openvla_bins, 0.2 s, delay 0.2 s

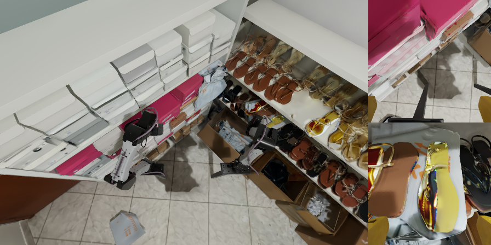R 621 9 1163, 78 -17 61, 47 81 -37, 81. L -194 31 856, -2 -8 100, 100 0 2, 94. Camera 1276, 0 -41 -91

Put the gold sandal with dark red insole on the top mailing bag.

112 128 115 129 128 122 219 128 128 128 128 128 128 255
